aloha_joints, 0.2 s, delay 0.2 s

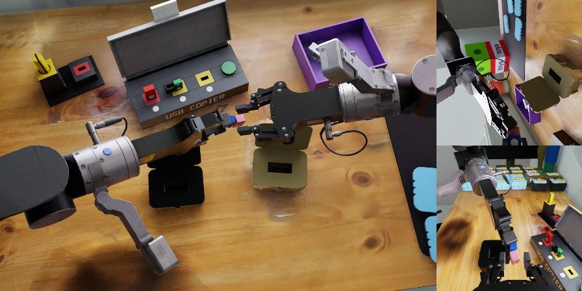R joints 61 54 -83 -87 60 -9 52, 411 -44 169, 0 96 -27, 100 1 1, 27. L joints -67 61 97 -115 32 -6 4, 401 0 172, 40 -87 -28, 0 31 -95, 20. Camera 125 14 812, 36 -2 -93, -5 -100 0
[-1.169, 1.057, 1.698, -1.999, 0.561, -0.102, 0.074, 0.29, 1.057, 0.943, -1.442, -1.520, 1.054, -0.165, 0.911, 0.39]

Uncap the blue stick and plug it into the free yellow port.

[-1.169, 1.058, 1.698, -1.999, 0.561, -0.102, 0.074, 0.00, 1.053, 0.931, -1.445, -1.522, 1.050, -0.164, 0.897, 0.00]
